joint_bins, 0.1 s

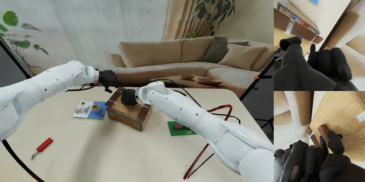R joints -37 -70 27 -71 -104 -36 -6, 574 34 151, 33 -4 -94, -41 -90 -11, 17, tips -2 -139 188, -2 -163 187, -20 -127 109, -5 -129 101, 11 -125 93. L joints 10 -59 8 -49 35 -37 6, 622 136 195, -13 -22 -97, 86 -52 0, 33, tips -27 115 191, -28 157 186, -33 122 110, -15 126 104, -3 128 97. Camera 82 -11 704, 72 1 -70, 0 -100 -1

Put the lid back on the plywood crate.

128 127 128 128 128 128 129 0 128 128 128 128 128 128 128 128 128 128 128 128 128 128 128 128 128 128 128 128 128 128 97 128 128 128 128 128 128 128 128 128 128 128 128 128 128 128
